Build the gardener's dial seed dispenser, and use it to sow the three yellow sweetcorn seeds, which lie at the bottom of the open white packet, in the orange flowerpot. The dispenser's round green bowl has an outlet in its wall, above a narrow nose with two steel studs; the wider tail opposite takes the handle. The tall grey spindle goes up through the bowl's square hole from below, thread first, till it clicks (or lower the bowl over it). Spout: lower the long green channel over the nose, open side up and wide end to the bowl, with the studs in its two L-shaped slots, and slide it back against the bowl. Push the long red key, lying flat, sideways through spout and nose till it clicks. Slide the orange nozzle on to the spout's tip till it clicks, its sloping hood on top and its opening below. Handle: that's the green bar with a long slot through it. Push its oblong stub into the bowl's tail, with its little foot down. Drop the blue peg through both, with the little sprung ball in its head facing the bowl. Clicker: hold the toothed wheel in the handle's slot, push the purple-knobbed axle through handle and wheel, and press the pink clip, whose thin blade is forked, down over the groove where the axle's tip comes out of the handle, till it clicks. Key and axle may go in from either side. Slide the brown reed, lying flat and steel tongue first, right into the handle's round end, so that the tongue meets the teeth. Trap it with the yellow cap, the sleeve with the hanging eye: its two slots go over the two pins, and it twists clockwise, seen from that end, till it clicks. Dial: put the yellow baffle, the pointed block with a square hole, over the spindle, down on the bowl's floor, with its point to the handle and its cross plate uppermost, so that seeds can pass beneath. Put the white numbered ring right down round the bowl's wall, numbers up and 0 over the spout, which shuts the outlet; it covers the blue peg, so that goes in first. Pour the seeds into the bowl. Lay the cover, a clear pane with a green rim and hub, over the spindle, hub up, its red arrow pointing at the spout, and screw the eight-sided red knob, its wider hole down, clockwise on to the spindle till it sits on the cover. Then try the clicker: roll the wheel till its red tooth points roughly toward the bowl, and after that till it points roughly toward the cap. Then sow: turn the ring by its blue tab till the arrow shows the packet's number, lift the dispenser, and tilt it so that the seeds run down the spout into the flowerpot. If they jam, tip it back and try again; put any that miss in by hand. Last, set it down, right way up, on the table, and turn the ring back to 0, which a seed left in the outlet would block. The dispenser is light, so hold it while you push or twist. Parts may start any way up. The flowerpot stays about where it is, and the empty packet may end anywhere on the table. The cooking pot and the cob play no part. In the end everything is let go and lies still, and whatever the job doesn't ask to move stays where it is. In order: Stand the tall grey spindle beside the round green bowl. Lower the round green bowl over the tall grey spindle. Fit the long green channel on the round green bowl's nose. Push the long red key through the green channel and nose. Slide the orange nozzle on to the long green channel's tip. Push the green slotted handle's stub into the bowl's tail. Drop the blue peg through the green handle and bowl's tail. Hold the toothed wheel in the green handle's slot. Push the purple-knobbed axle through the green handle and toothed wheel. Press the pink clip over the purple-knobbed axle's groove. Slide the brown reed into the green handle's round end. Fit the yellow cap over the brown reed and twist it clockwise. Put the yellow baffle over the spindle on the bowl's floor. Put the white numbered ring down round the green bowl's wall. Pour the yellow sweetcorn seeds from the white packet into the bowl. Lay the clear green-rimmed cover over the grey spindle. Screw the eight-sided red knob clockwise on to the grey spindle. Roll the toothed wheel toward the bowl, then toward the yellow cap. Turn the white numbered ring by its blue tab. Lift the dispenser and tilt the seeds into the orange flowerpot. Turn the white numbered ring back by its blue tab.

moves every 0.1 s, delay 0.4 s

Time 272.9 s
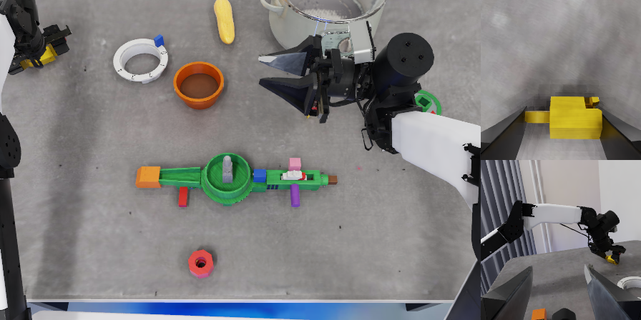C562 R512617349400493505504519598045 L394677406472587541583500556058

hold
hold
hold
L503485499
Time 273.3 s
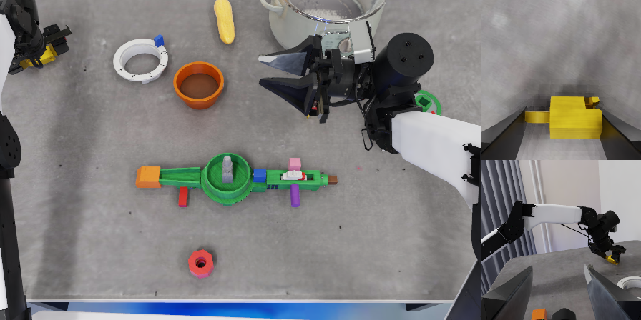C562 R512617349400493505504519598045 L394676406472587541583500556058

L505470498501501498490
L505473498
L515476493502502493490
L525481487502503488490
L527480488503504487490
L530480491505504486490
L533484488505505485490
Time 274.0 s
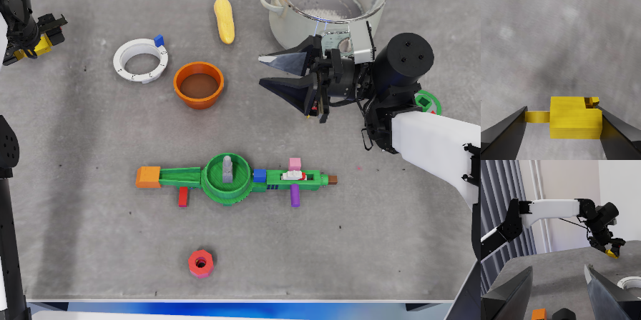C562 R512617349400493505504519598045 L396668406474587542583498555058

L530488490504504486490
L531485491504504486490
L533485488504505485490
L530486489504505486490
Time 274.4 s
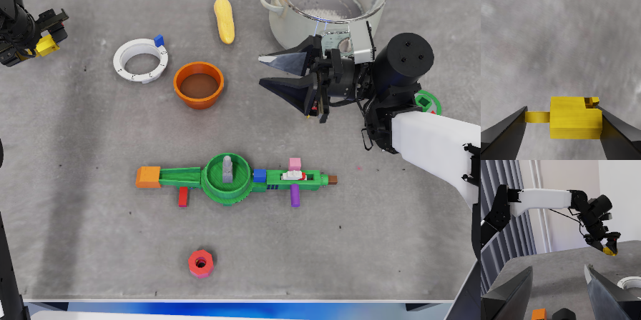C562 R512617349400493505504519598045 L405662400490589545584484551058

L531484490504505485490
L533485488504505484490
L531486488503504486490
L532484489504505485490
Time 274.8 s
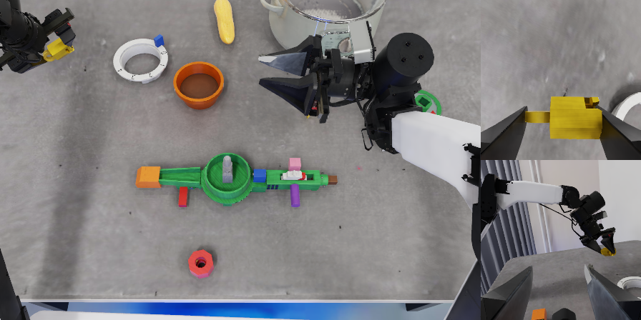C562 R512617349400493505504519598045 L416657395508588548583468546058

L534484487503505484490
L530485488503505485490
L531484488503505485490
L534483487503506484490
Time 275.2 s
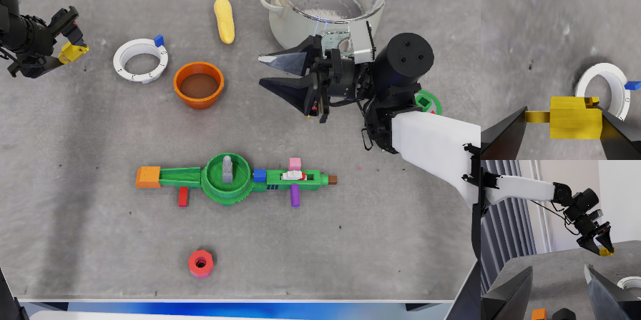C562 R512617349400493505504519598045 L425653390523584549579454541058

L531484488503505486490
L532483488503506485490
L533482486502506484490
L530483487502506485490
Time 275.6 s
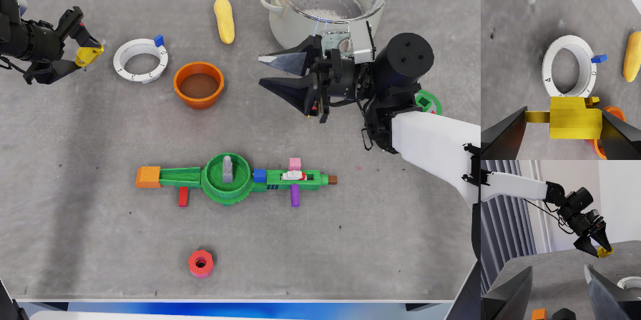C562 R512617349400493505504519598045 L437648385542576549570438535058

L531483487502506485490
L533482485502506484490
L531483486502506485490
L531481486502507485490
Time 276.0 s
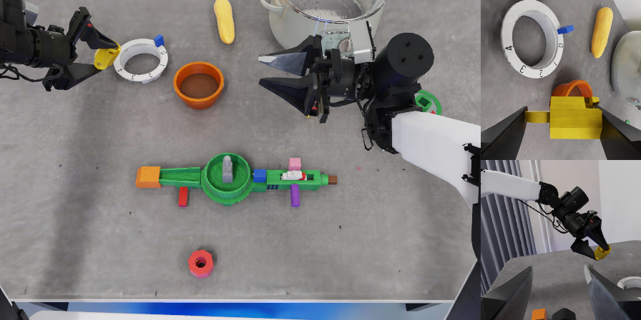C562 R512617349400493505504519598045 L448643379558566548560426530058

L532481485502507484490
L530482486502506485490
L531481486502507485490
L532480485502507484490
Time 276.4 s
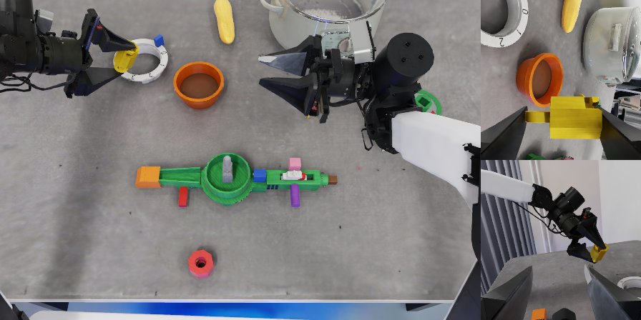C562 R512617349400493505504519598045 L458639374571554544548416526058

L529482485501507485490
L530480485501507485490
L531479484501508484490
L529481485502508486490
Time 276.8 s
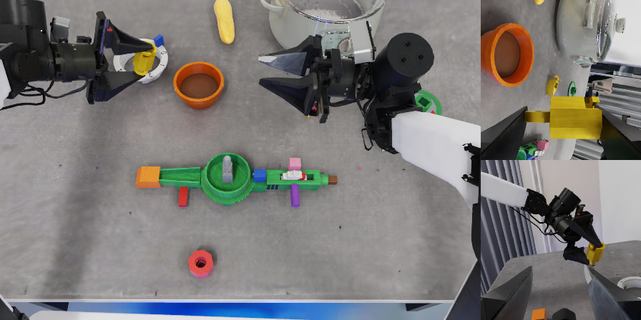C562 R512617349400493505504519598045 L469634369582541539534409523058

L528480484502508486490
L530479483501508485490
L528480483501508486490
L528481483502508486490
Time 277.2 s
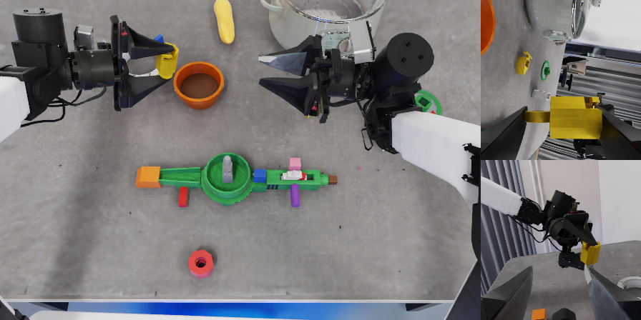C562 R512617349400493505504519598045 L479630364590527534521404521058

L527483484501507486490
L526483484501508487490
L515486489501505492490
L511489491501504493490
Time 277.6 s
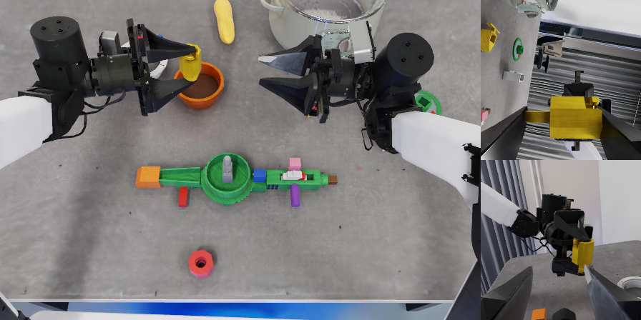C562 R512617349400493505504519598045 L490624358596509525504402519058

L512491491500504494490
L514492490500505494490
L511492492500503495490
L508493494501502495490
